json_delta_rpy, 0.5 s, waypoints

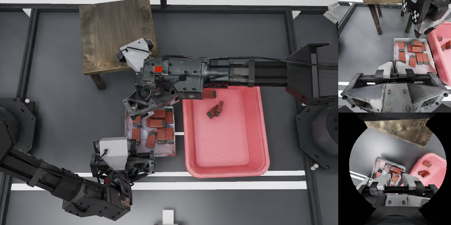R 56 25 102, 2 -3 -100, 47 -88 3, 28. L -31 110 54, 75 4 -66, 5 -100 1, 2. Camera -172 0 795, 29 -1 -96, 0 -100 1

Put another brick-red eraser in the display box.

{"right": {"position": {"x": 38.7, "y": -95.1, "z": 8.7}, "rotation": {"roll": -0.9, "pitch": -1.8, "yaw": 35.3}, "grip": 0.46}, "left": {"position": {"x": 0.0, "y": 0.1, "z": 0.1}, "grip": 0.00}}
